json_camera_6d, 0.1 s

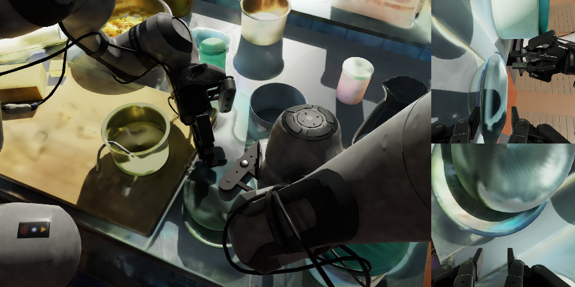R 102 173 811, -4 57 82, 63 -62 46, 35. L -10 47 893, 27 91 -32, 8 -35 -93, 44. Camera 811, 1 -60 -80
{"right": {"position": [0.102, 0.173, 0.811], "rotation": [-0.773, -0.539, 0.334, 0.633, -0.620, 0.464], "gripper": 0.035}, "left": {"position": [-0.010, 0.047, 0.893], "rotation": [0.960, -0.226, 0.165, 0.077, -0.353, -0.932], "gripper": 0.044}}

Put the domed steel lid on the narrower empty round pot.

{"right": {"position": [0.102, 0.173, 0.811], "rotation": [-0.773, -0.539, 0.335, 0.633, -0.620, 0.464], "gripper": 0.036}, "left": {"position": [-0.008, 0.047, 0.892], "rotation": [0.957, -0.244, 0.159, 0.069, -0.340, -0.938], "gripper": 0.044}}
